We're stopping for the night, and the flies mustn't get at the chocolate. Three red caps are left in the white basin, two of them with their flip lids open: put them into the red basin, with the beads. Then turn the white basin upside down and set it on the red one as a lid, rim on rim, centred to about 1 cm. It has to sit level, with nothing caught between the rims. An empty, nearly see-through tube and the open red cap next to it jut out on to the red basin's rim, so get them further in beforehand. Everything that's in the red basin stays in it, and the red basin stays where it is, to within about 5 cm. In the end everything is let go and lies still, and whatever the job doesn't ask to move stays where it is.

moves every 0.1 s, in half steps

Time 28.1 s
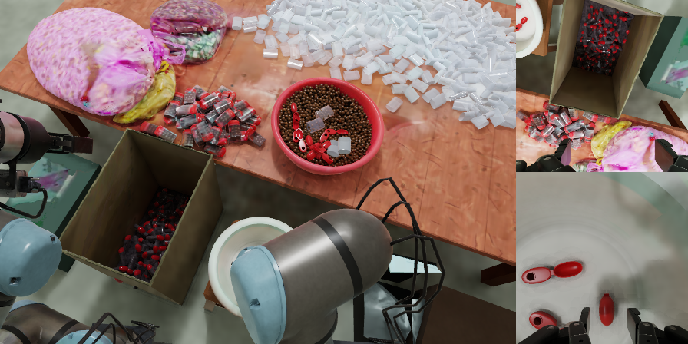C564 R504791295500600499462499408044 L413655339503589545400501506087

R498542502
R498542502
R498536502
R498530502
R500520502
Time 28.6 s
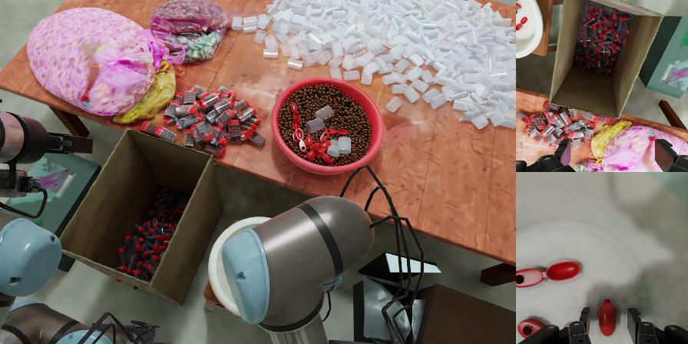C564 R504797295500600499462499408044 L413655339503589545400501506087

R500512502
R500506502502500500460
R498502502502500500460
R499500504502500500460
hold
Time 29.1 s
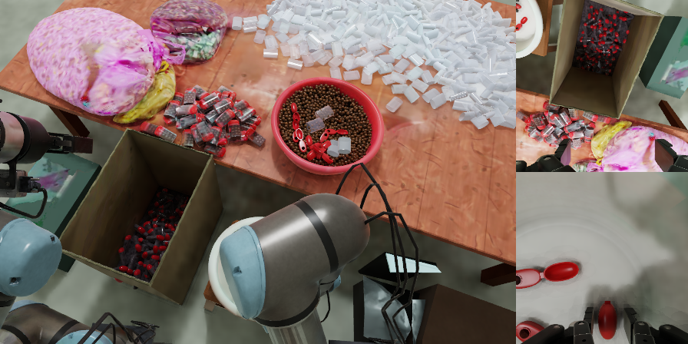C564 R504798295500600500462500408029 L413655339503589545400501506087

R500498502500500500464
R500498502500500500479
R500500500500500500481
R500500500500500500481
R500500500500500500481
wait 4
R500498500
R500496500
R500494500
R500492500
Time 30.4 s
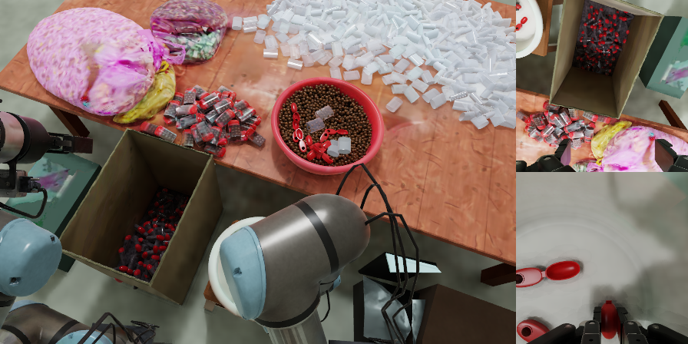C564 R504798295500600500462500408019 L413655339503589545400501506087

R500454500
R500418500
R502384498
R502362498
R502350498
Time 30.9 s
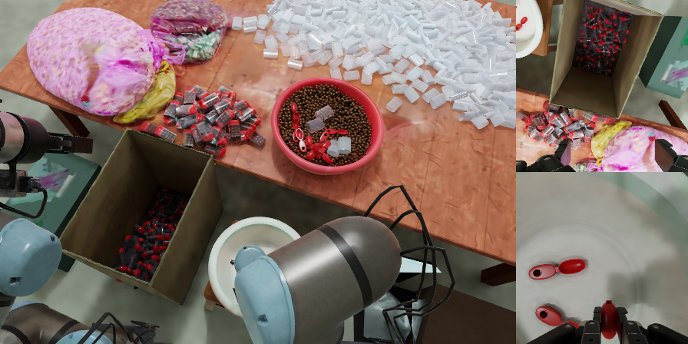C564 R504785295500600500462500408019 L413655339503589545400501506087

R504346497
R512350514500506500490
R522356529500512500490
R541366561500524500490
R556378585500534500490
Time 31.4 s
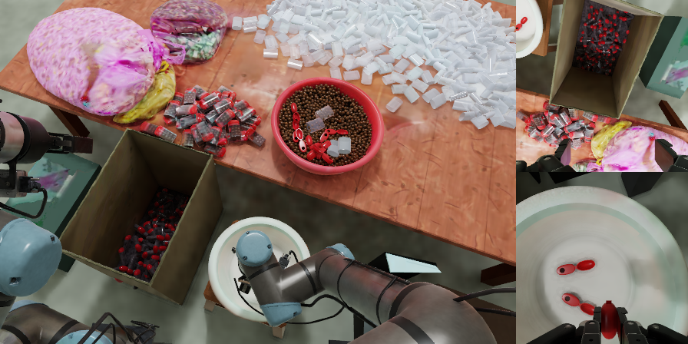C564 R506763299500600500458500409019 L413655339503589545400501506087

R569386605500540500490
R577390618500546500490
R582394626500548500490
R564420598500538500490
R566420600500538500490
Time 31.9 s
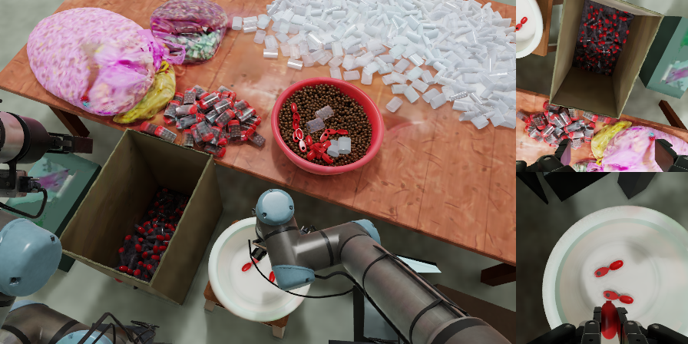C564 R517748315500600500439500421019 L413655339503589545400501506087

R567420604500538500490
R574412613500542500490
R580404622500546500490
R582400628500548500490
R564422600500538500490
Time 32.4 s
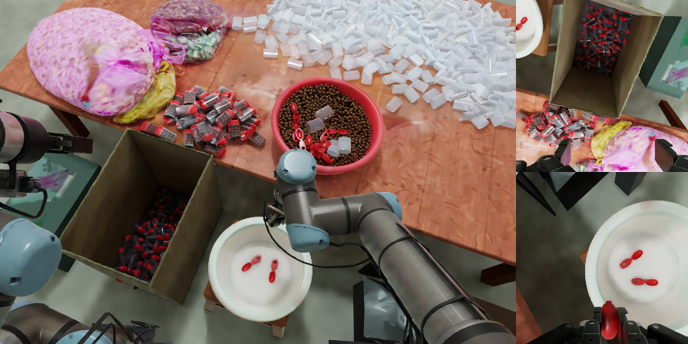C564 R528735332500600500423500436019 L413655339503589545400501506087

R564422600500538500490
R567422602500538500490
R554438581500530500490
R539456559500522500490
R523476535500514500490
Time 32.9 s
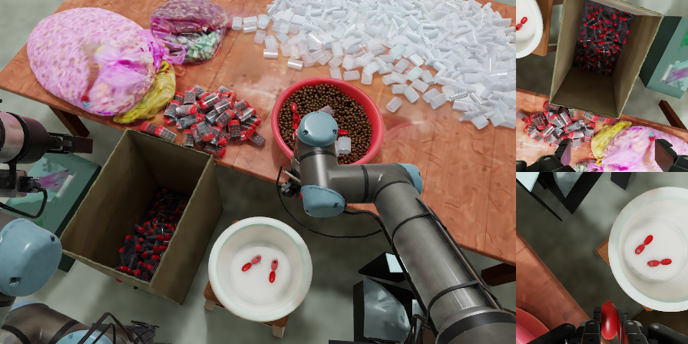C564 R536725345500600500414500449019 L413655339503589545400501506087

R512488516498506500490
R505496507
R503500504
hold
hold
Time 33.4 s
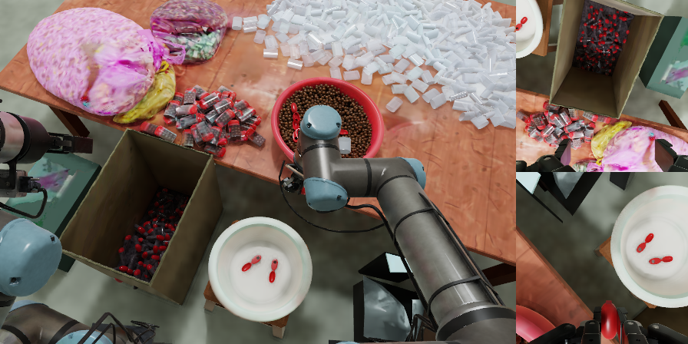C564 R537723347500600500412500452019 L413655339503589545400501506087

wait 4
R503498510
R514490540
R533482588
R556472642
R581470691
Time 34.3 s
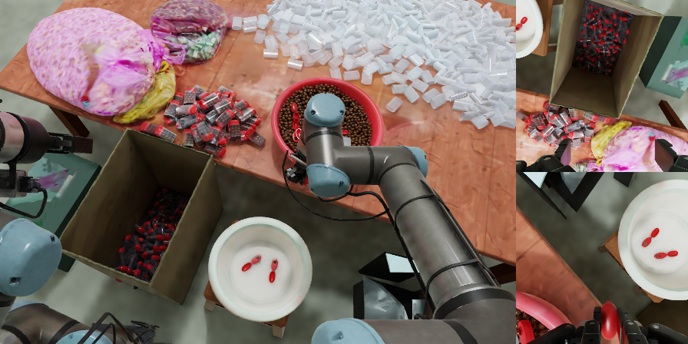C564 R539722353500600499413500451019 L413655339503589545400501506087

R609470729
R593478687
R613484700
R629494704
R651502715
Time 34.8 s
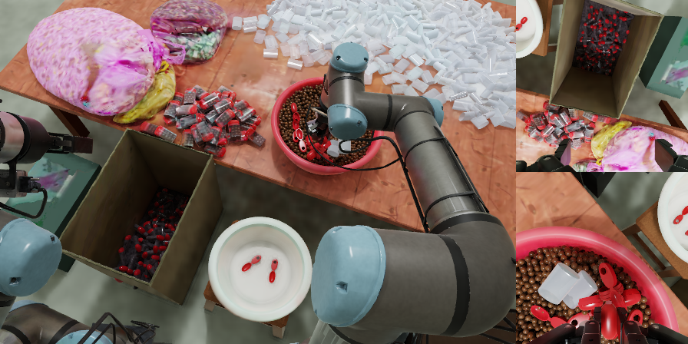C564 R556718387500600499413500451019 L413655339503589545400501506087

R625504670
R632510661
R627516644
R621518627
R601518599
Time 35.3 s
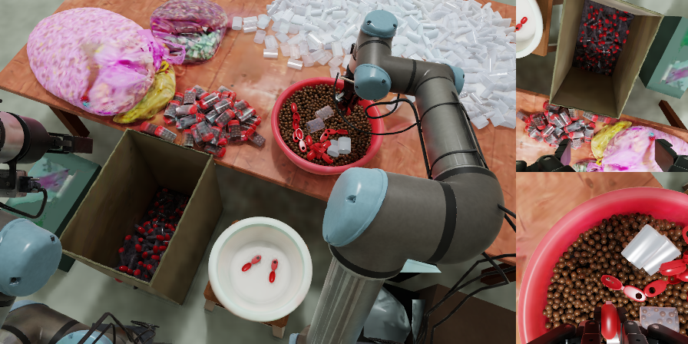C564 R575720411500600499413500451019 L413655339503589545400501506087

R570512567
R544508538
R523504521
R512502510
R507500505
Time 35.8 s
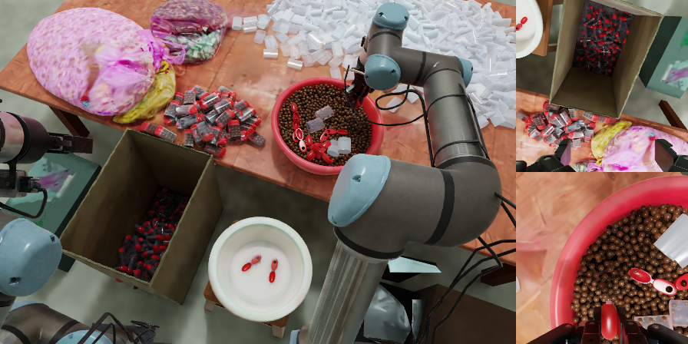C564 R582721418500600499413500451019 L413655339503589545400501506087

R504500501
hold
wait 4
R498512500
R498524500
R498536500
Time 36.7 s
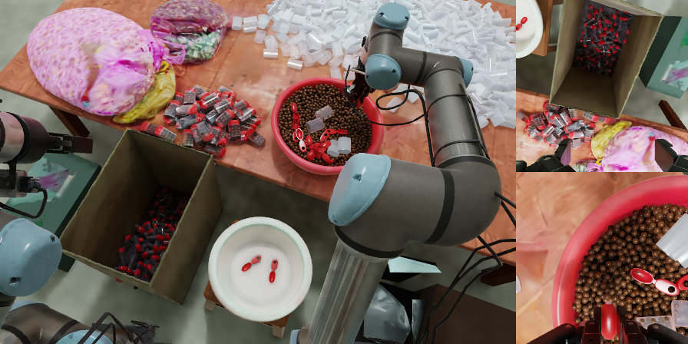C564 R582722418500600499412500452019 L413655339503589545400501506087

R498546500
R498550500
R498544498
R498544498
R498546498
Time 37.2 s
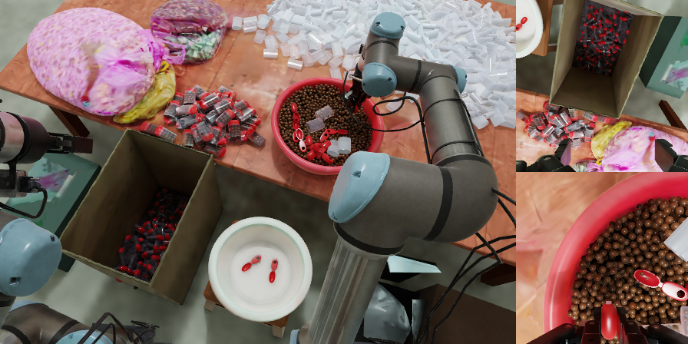C564 R582728418500600499412500452019 L413655339503589545400501506087

R498548500
R498548500
R498544500
R498540500
R498530500500500500515
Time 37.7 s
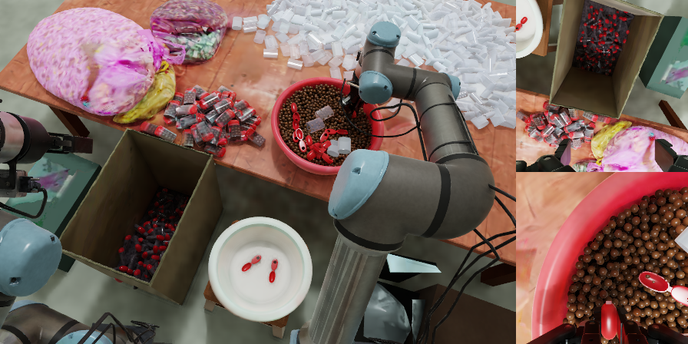C564 R582735418500600499412500452019 L413655339503589545400501506087

R498520500500500500515
R498512500500500500515
R498508500500500500515
R500506498500500500515
hold
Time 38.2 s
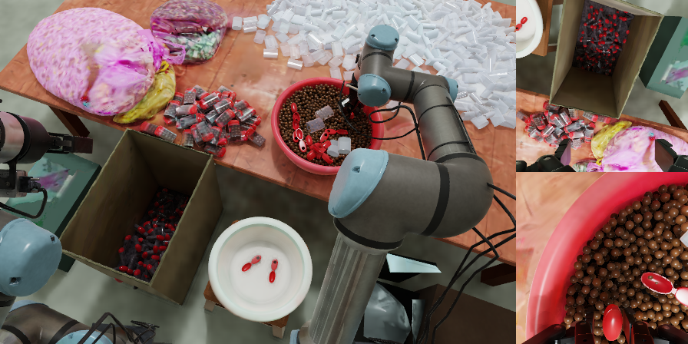C564 R582737418500600499412500452034 L413655339503589545400501506087

hold
hold
hold
hold
hold
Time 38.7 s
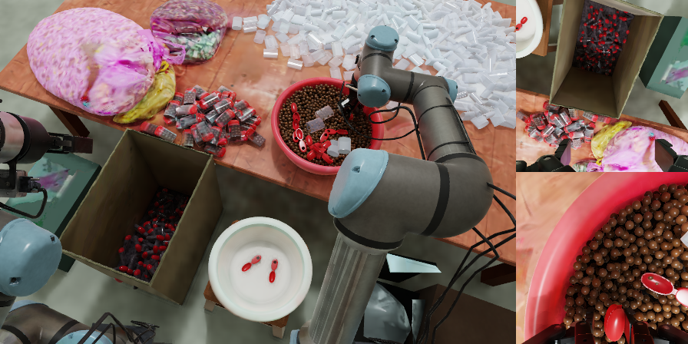C564 R582737418500600499412500452034 L413655339503589545400501506087

hold
hold
R498458498
R497420496500502500500
R485392476500510500500
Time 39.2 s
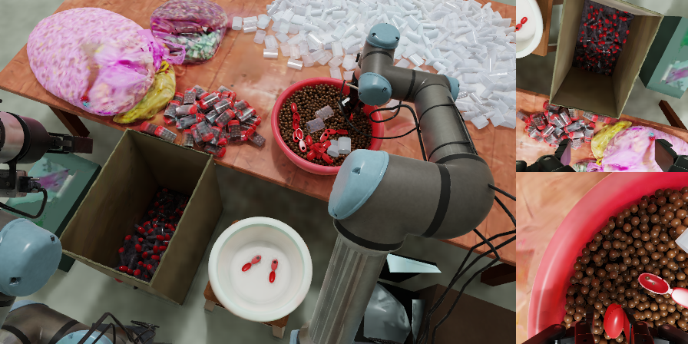C564 R582734417500600499412500452034 L413655339503589545400501506087

R474374455502518500500
R457376423502528500500
R443380397502536500500
R432388376500542500500
R446418401500534500500
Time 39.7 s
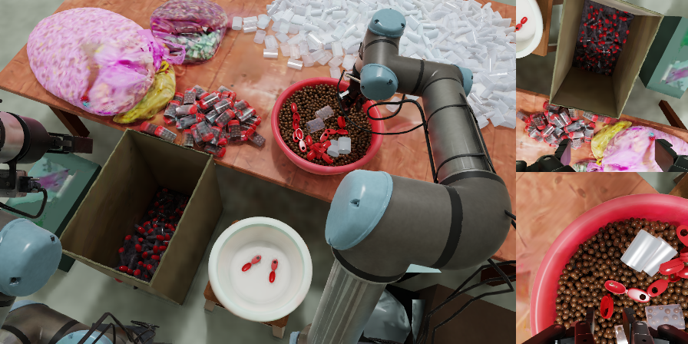C564 R576716406500600500406500465034 L413655339503589545400501506087

R441420395500534500500
R438418391500536500500
R432410378500540500500
R427402369500544500500
R443424397500536500500
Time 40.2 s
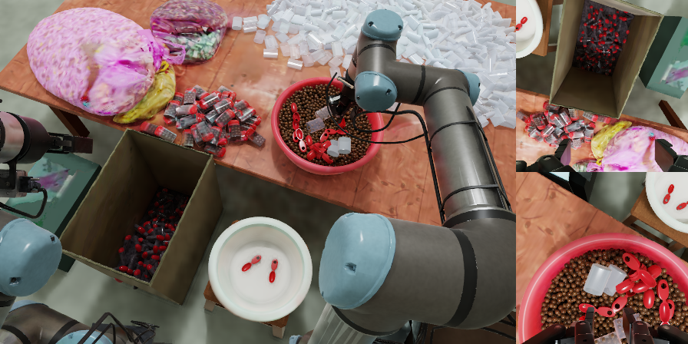C564 R567704391500600500402500482034 L413655339503589545400501506087

R443424393500536500500
R440422389500538500500
R434412378500542500500
R427404369500544500500
R424400363500546500500
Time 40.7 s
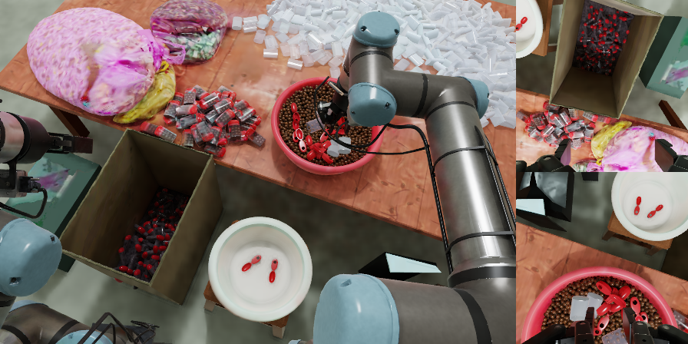C564 R558691374500600500400500502034 L413655339503589545400501506087

R443422393500536500500
R459448427500524500500
R478470457500514500500
R489486479500508500500
R495494491
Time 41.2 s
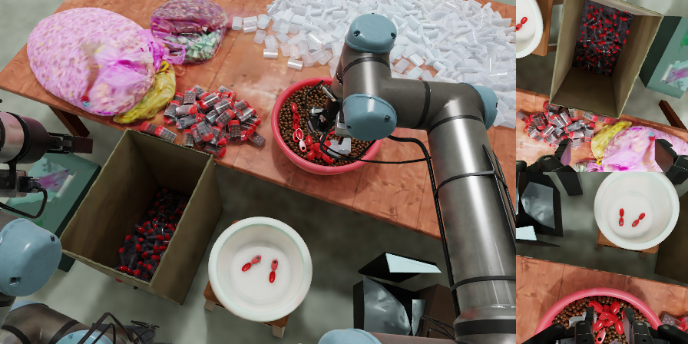C564 R551682361500600500402500517034 L413655339503589545400501506087

R497498494
hold
hold
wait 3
R499508504
R493532507
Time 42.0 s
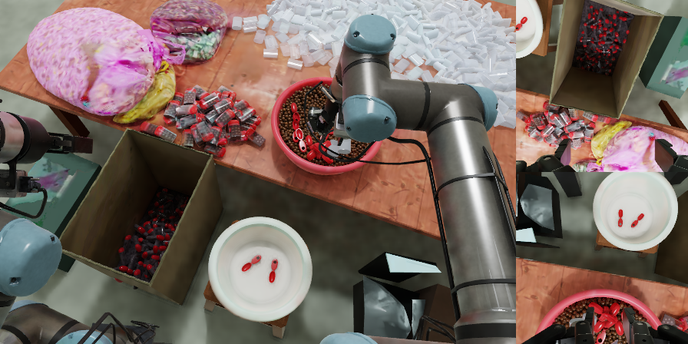C564 R550682361500600500402500518034 L413655339503589545400501506087

R484568512
R470612514
R455656510
R442696502
R431730485
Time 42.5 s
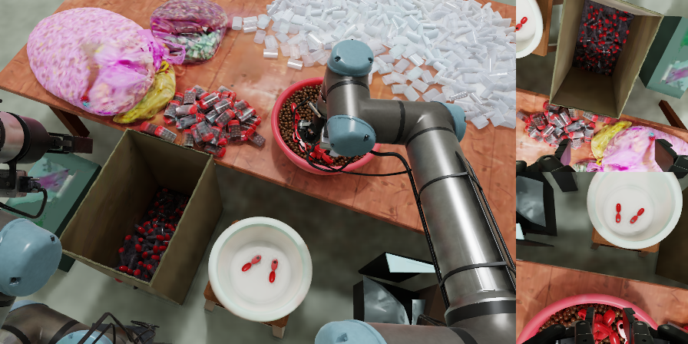C564 R545700362500600500402500518034 L413655339503589545400501506087

R422754462
R438702464
R435710440
R436714416
R432728388
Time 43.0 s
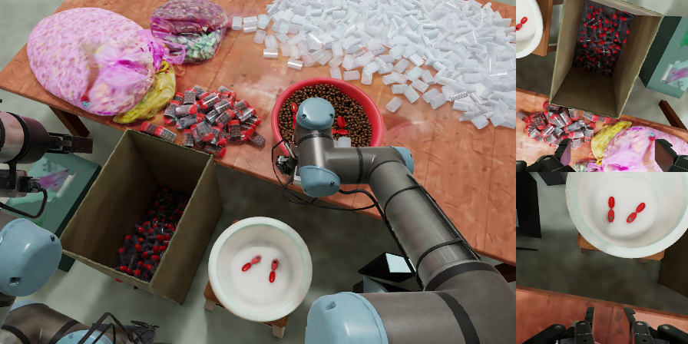C564 R535733355500600500402500518034 L413655339503589545400501506087

R446680403
R449678382
R453668365
R456664345
R460654332
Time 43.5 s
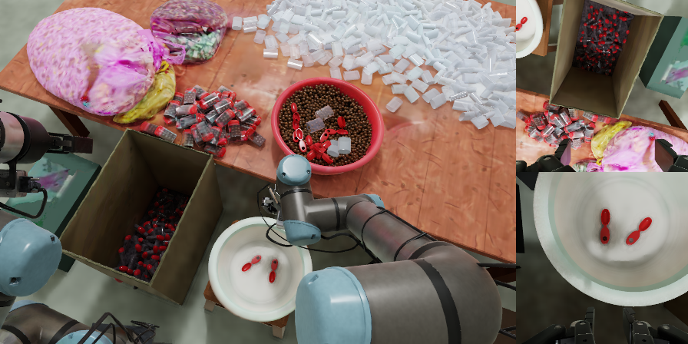C564 R528758339500600500402500518034 L413655339503589545400501506087

R468634331
R476608344
R485582367
R490556400
R495534434
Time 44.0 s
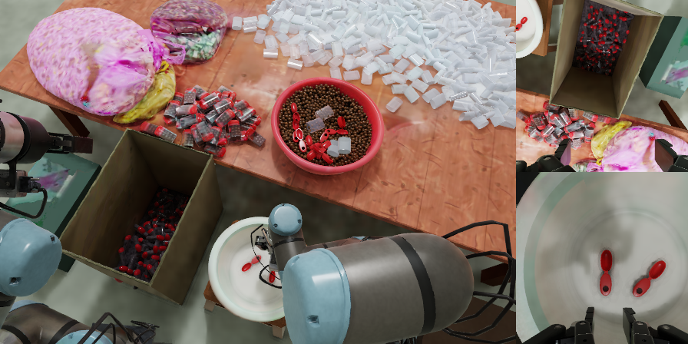C564 R523776315500600500402500518034 L413655339503589545400501506087

R497518462
R499510480
R499504492
R499502496
hold
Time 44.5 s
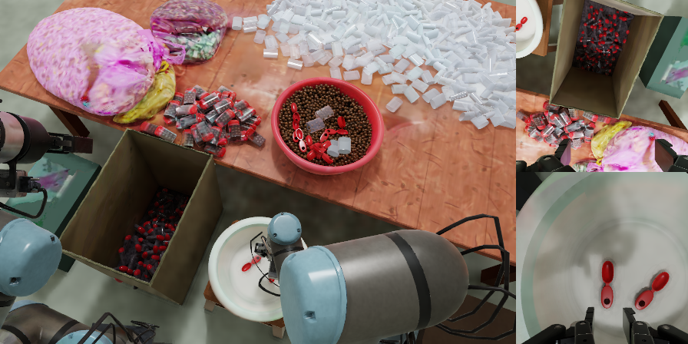C564 R523778312500600500402500518034 L413655339503589545400501506087

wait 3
R500512500
R500524500
R500536500
R500542498
R500540498
R500540498
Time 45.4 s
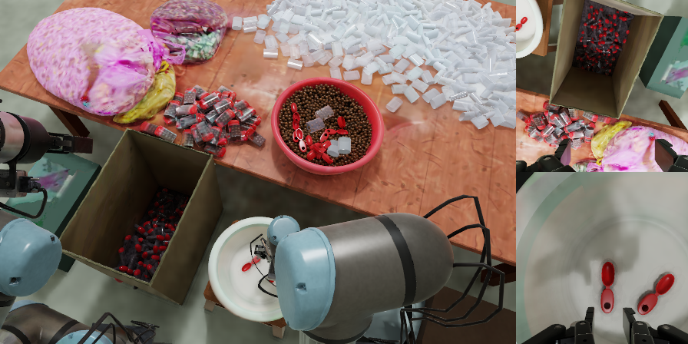C564 R523783311500600500402500518034 L413655339503589545400501506087

R500542498
R498544498
R498548498
R498540500
R498540502
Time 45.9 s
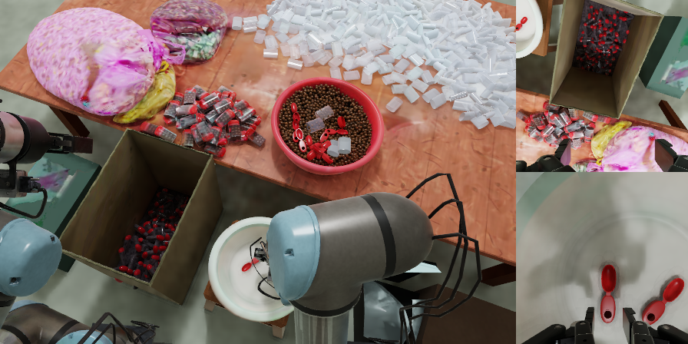C564 R523789311500600500402500518034 L413655339503589545400501506087

R500540502
R500536502
R500538502
R500538502
R500534502
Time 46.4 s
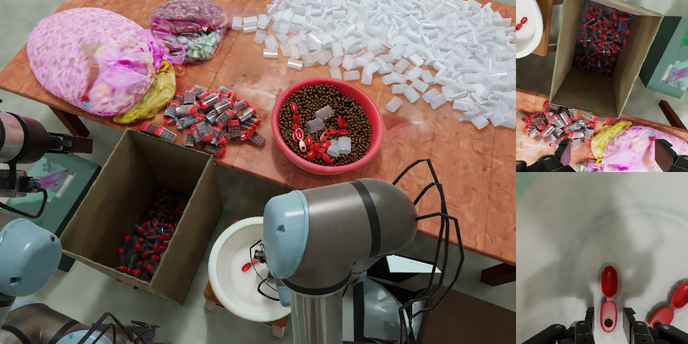C564 R523795311500600500402500518034 L413655339503589545400501506087

R500528502
R500518502
R500510502
R500506502500500500466
R498502502500500500466
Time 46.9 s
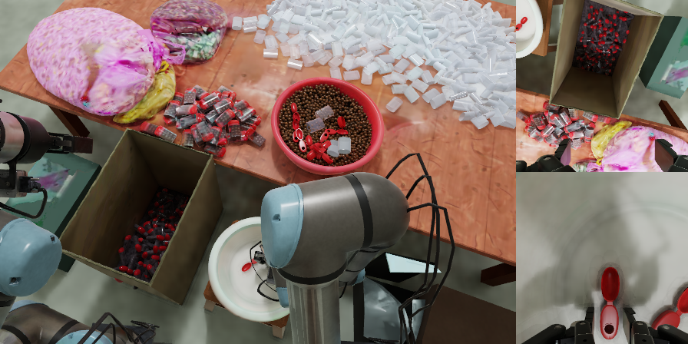C564 R523798311500600500402500518034 L413655339503589545400501506087

R498502502500500500466
R498500502
R500500502500500500474
R500500500500500500483
R500500500500500500483
R500500500500500500483
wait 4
R500498500
R500496500
R500494500
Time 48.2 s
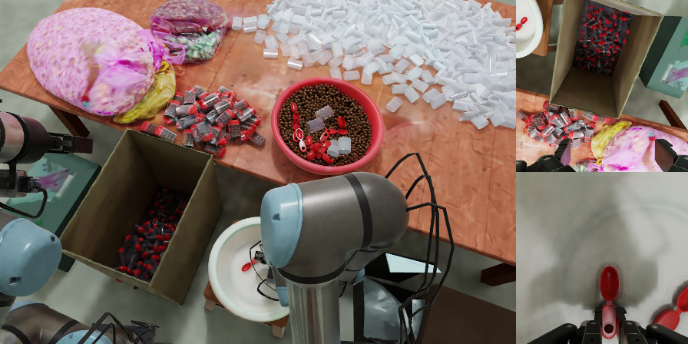C564 R523798311500600500402500518017 L413655339503589545400501506087

R500492500
R500454500
R500416500
R500382500
R500358500
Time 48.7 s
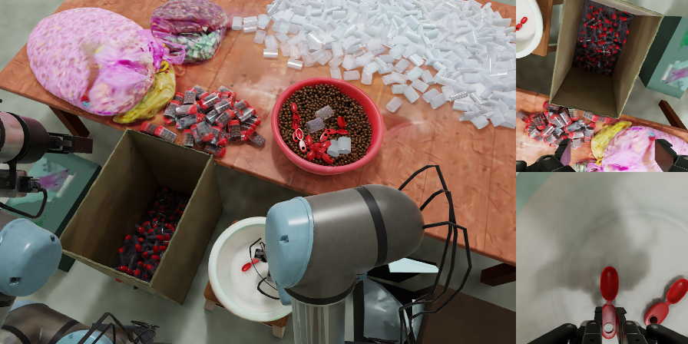C564 R523790311500600500402500518017 L413655339503589545400501506087

R502346500
R502342500
R512346514
R525350531
R543360561500498500490
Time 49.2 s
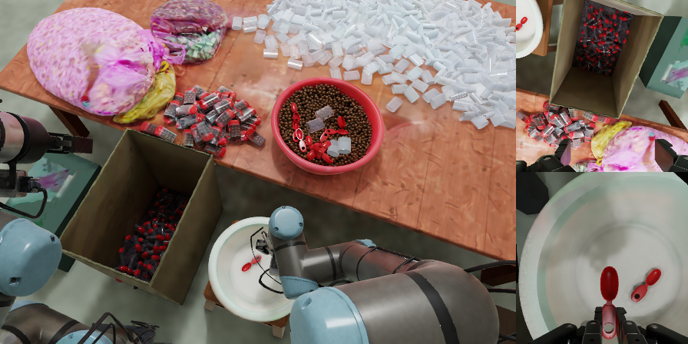C564 R524767313500600500402500518017 L413655339503589545400501506087

R558368585
R571376603500496500490
R581380614
R563408590
R566410594500496500490
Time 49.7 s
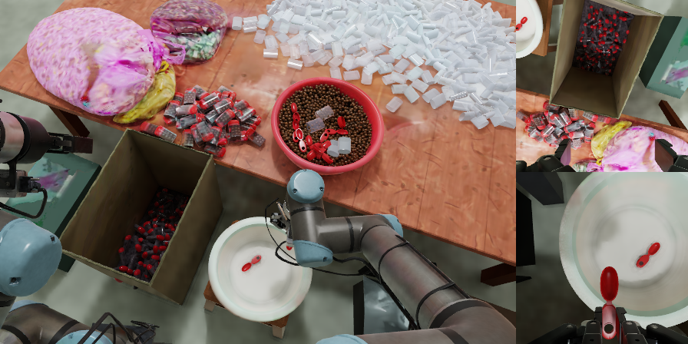C564 R534750327500600500401500517017 L413655339503589545400501506087

R568408598
R576402609500494500490
R581394618
R565416592
R566414594
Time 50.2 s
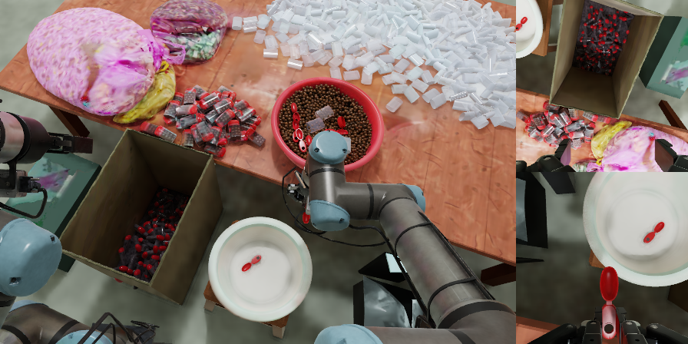C564 R544736342500600499401500514017 L413655339503589545400501506087

R568412598500496500490
R576404609
R581396618500494500490
R586390621
R566414594
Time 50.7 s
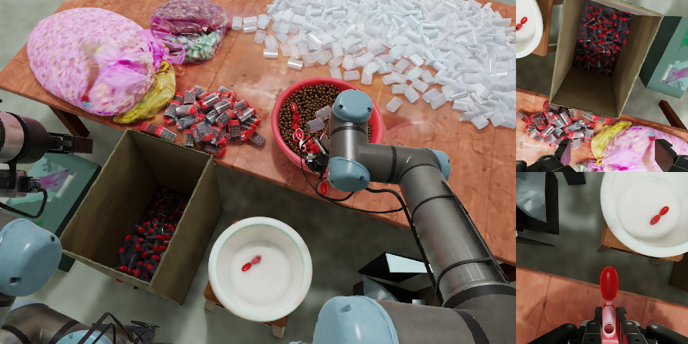C564 R555722358500600499401500512017 L413655339503589545400501506087

R568414596500496500490
R568412598
R576404609500496500490
R561424586
R545446560
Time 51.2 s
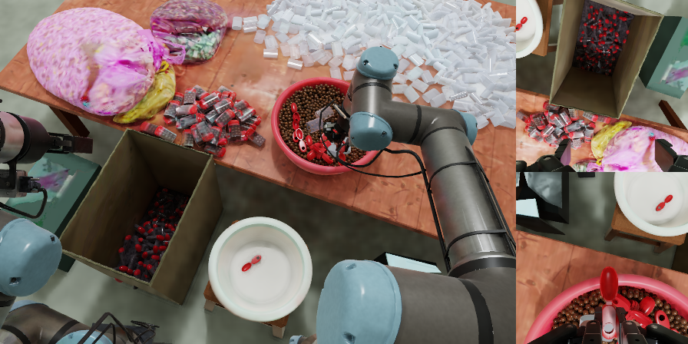C564 R565709373500600499401500510017 L413655339503589545400501506087

R527468535
R514484516
R507492509
R503496504
hold
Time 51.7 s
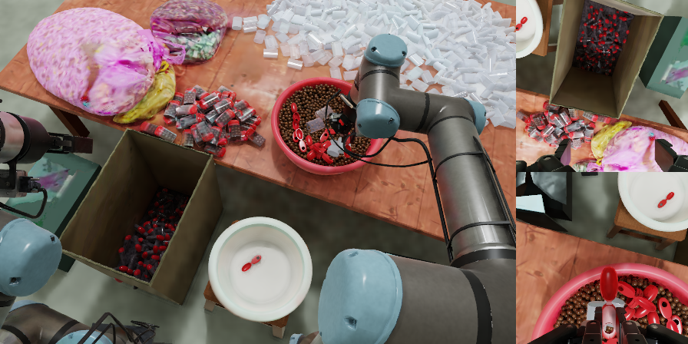C564 R567706376500600499400500510017 L413655339503589545400501506087

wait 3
R510508517
R537526561
R571552615
R605580661
R622598677
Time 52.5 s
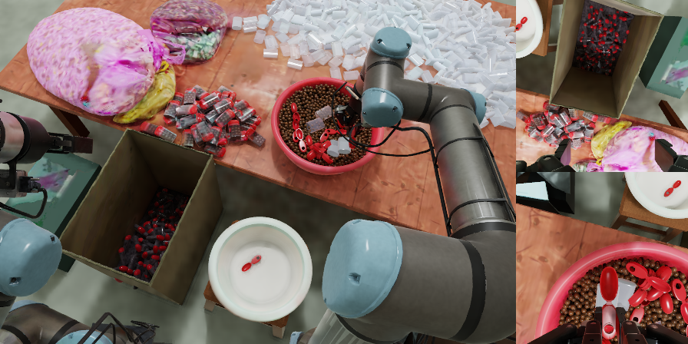C564 R574711388500600499400500510017 L413655339503589545400501506087

R610594654
R582572610
R552548567
R527526535
R513512518
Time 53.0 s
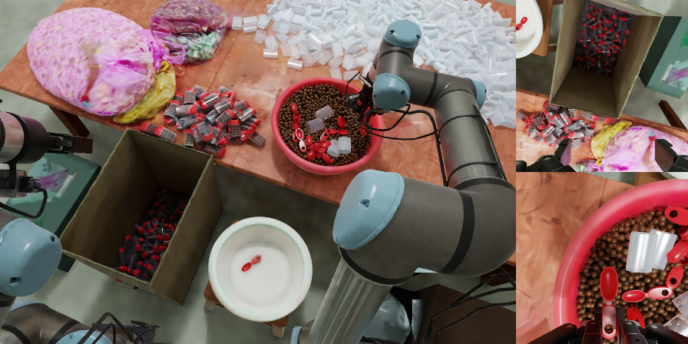C564 R586721404500600499400500510017 L413655339503589545400501506087

R505504507
hold
R495496495
R495494493
R495494493
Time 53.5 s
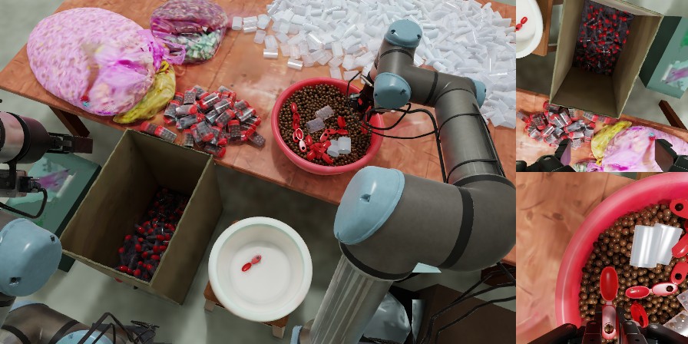C564 R587722405500600499400500510017 L413655339503589545400501506087

R495494493
R495496495
R497498496
hold
hold
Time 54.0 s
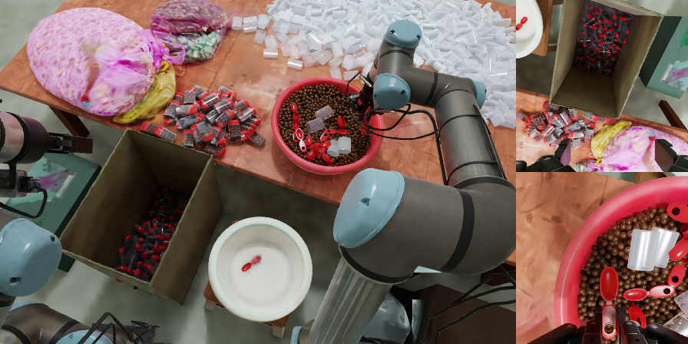C564 R586721404500600499400500510017 L413655339503589545400501506087

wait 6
R500514502
R500526502
R500536502
R500544500
R500548498
R500540498
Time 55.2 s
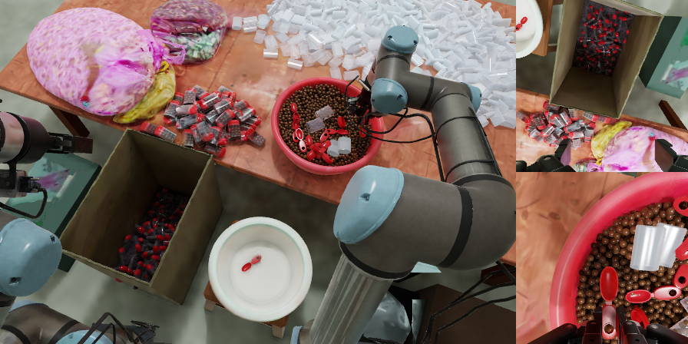C564 R586726404500600499400500510017 L413655339503589545400501506087

R500542498
R500542498
R500546498
R500542498
R500540498
